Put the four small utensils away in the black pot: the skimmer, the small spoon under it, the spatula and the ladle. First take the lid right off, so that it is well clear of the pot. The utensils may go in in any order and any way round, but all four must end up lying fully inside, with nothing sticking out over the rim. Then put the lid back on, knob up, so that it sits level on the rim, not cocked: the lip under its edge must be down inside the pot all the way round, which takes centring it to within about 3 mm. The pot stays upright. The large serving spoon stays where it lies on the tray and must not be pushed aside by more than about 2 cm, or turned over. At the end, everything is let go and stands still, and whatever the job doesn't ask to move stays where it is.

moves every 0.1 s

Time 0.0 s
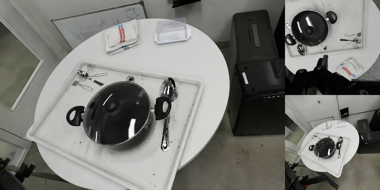C553 R407503327498599513414492550087e357436209

R504509500500500500481
R508518500500500500481
R515531500500495500483
R520539500500491499494
R524544500500485499500
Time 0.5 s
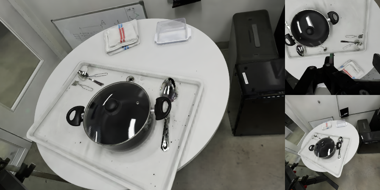C553 R410511327497599512412492546068e358435211

R525546500499481498500
R524545501499477498500
R524545501499474497500
R523544502499472497500
R522543502499471496500
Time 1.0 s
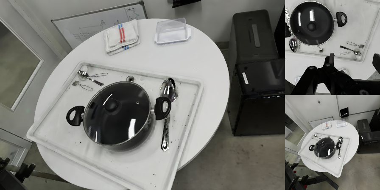C553 R418528327495599509402494520068e364434218

R521541502499471496500
R521539502499470497500
R521538501499470497500
R521538502499470497500
R521538502499470496500
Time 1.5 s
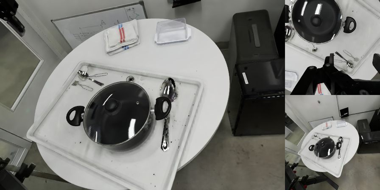C553 R425543327495600506401496484068e370434228

R520538502499470496500
R520538502499470496500
R521538502499470497500
R522539502499470497500
R523540502499470497500
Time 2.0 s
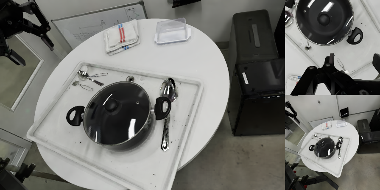C553 R431558326496600503414498450068e376435238

R523541503499471497500
R524543505499471497500
R524543506499472497500
R525544507499473497500
R526545507500476498500
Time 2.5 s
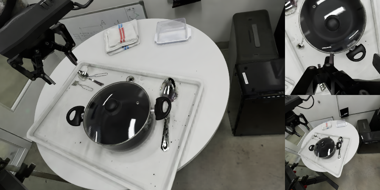C553 R437574326499600500436499423068e382439250

R527545507500478498500
R526546507500485499500
R525546507501490500500
R523545508501495500500
R520542509502497500500
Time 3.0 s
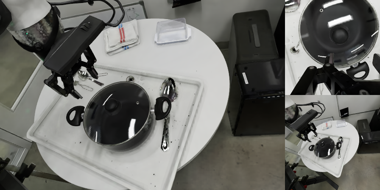C553 R444591325500600498450499414068e389445263

R517534509
R513529509
R511523509
R510518509
R509514509
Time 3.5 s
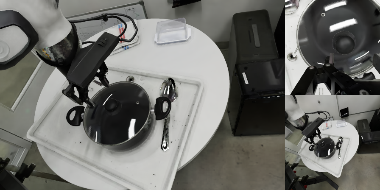C553 R447601325501600498451498413068e394451270

R508512508
R507510508
R506510507
R506510507
R505508507
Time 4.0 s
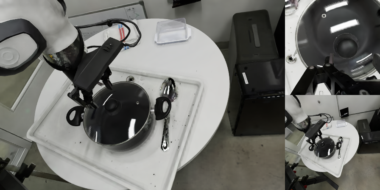C553 R448605326501600498451498413068e395454272

R505506507
R505505507
R505503507
R505501507
R505500506
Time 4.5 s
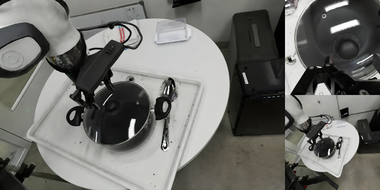C553 R448607326501600498451499413068e396455273

R505500506
R504500505
R503501503
R501501502
hold
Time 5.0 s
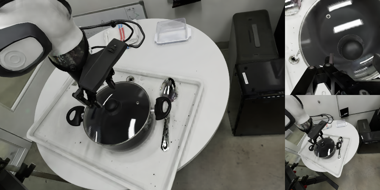C553 R449607327500600500451500413068e397456273

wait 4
R498508498
R497515497
R496518497
R497520497
R498519498
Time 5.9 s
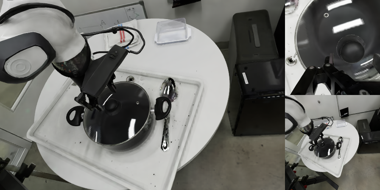C553 R448612327500600500451500413068e399458275

R500516499
R501511500
R501509501
R501508501
R501508501
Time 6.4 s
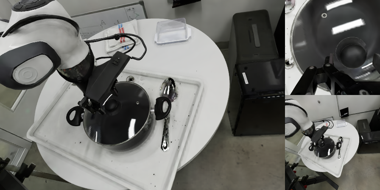C553 R448616327500600500451500413068e400461277

R501508501
R501508500
R501506500
R501504501
R500502501
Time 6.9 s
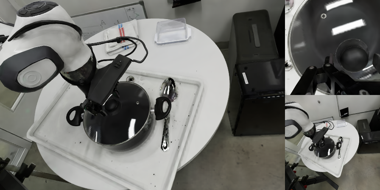C553 R448618326500600500451500413068e401462278

hold
hold
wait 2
R500500500500500501460
R500500500500500501460
R500500500500500500460
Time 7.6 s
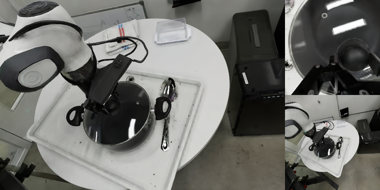C553 R448618327500600500451500413050e402462278

R500500499499500500460
R500500500499500500460
R500500500499500500460
R500500500499500500460
hold
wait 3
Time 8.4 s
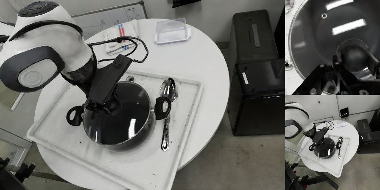C553 R448618327500600500451500413045e402462278

R499492499
R499485499
R497471499
R495457500
R488446504
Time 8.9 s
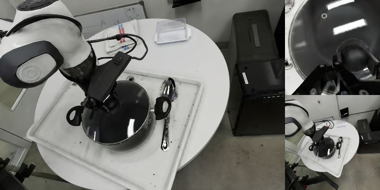C553 R448616327499600499451499413045e399461278

R481439507
R469442509
R461448508
R455457507
R453464507
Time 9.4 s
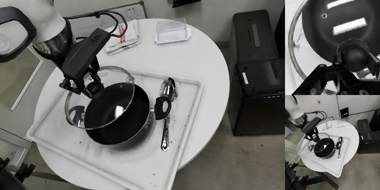C553 R438602335499600499451499413045e391452273

R454468507
R455471508
R455473509
R456474510
R455477510
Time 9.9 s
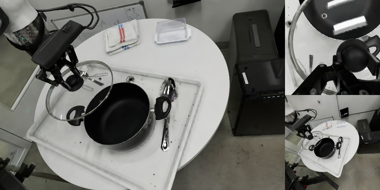C553 R421597342499600499451498413045e384449271

R454480510502501500490
R455483510
R455486510
R456489511502502501490
R456491511
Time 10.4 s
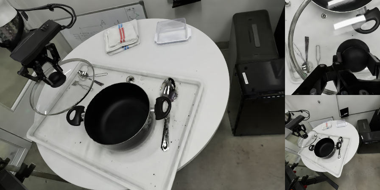C553 R405596347498600499451498413045e379448272

R457494512503501501490
R457498513503501502490
R458501515503502502490
R458506516504502502490
R459509519505503502490
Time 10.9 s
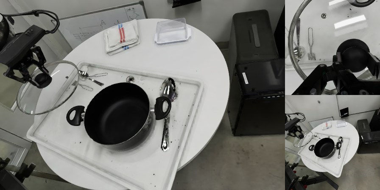C553 R388598351495600499452496412045e376449274

R459511520505503502490
R461516519505503503490
R462519517504503503490
R468525513504503503490
R473531509504503502490
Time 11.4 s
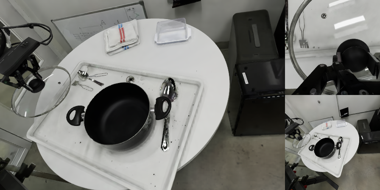C553 R373606355492600500452496412045e373454280

R481536504505503502490
R487539500505503502490
R493540496504502502490
R498538495504502502490
R502525499504501502490
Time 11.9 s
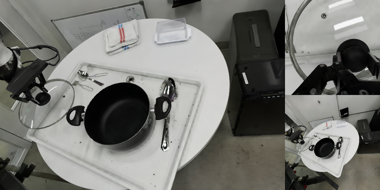C553 R367625351490599501451496413045e374465290

R503516503504501501490
R503510505504500501490
R502506507505500501490
R501505506505500501490
R501505506504500501490
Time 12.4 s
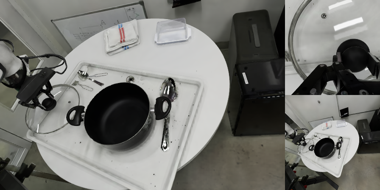C553 R368633350489599501450496413045e377471295

R501505506504500501490
R500503507504500500490
R500502507504500500490
R500500507504500500490
R500499507504500500490
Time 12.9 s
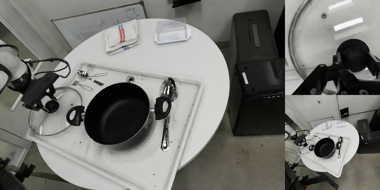C553 R368637350489599501450496414045e377475297

R500498507504500500490
R500497506504500500490
R499497505504499500490
R499498503504499501490
R498499502503499501490
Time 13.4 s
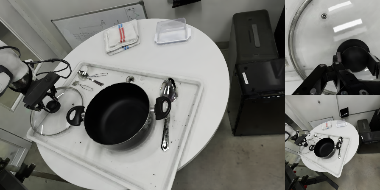C553 R368638351489599503450497413045e377476297

R498499501
R497500500
R496500500
R496500500
R496500500
R496500500
R496500500
R497499499
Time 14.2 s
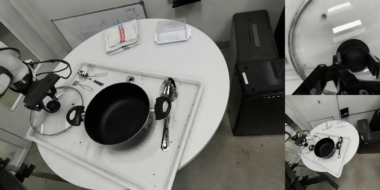C553 R367639351489599504450498413045e378477298

R498499498
R499499497
R499499497
R499499497
R499499497
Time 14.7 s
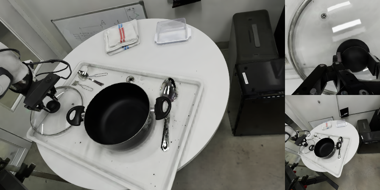C553 R367639351488599505451498413045e379477298

R500499497
R500499498
R500499498
R500499498
R500499498500501499523
R500499498500501499523
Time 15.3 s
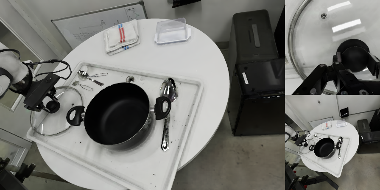C553 R367639351488599505451498413049e379477298

R500499498500501499523
R501498500500501499516
R502498503500501499506
R502497504
R502497504
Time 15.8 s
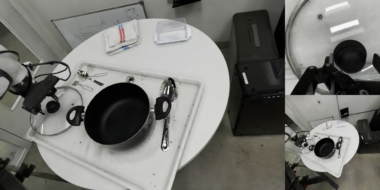C553 R366639350488599504451498413068e379477298

R502497504
R502498503
R502499502
hold
hold
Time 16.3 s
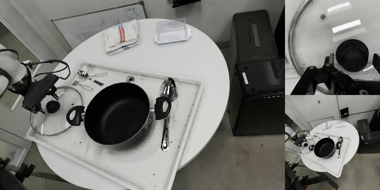C553 R367638351489599505450499413068e378476298

R501491498
R501481497
R506469502499497500500
R511461504499494500500
R518459510498491499500
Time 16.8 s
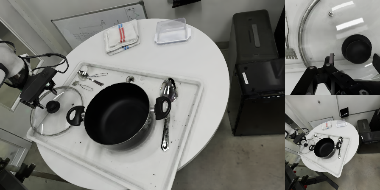C553 R369632354490599506451500413068e378472295

R524461514498488498500
R530467518498486498466
R532474522498484497466
R535483526498483497469
R536491529498482497479
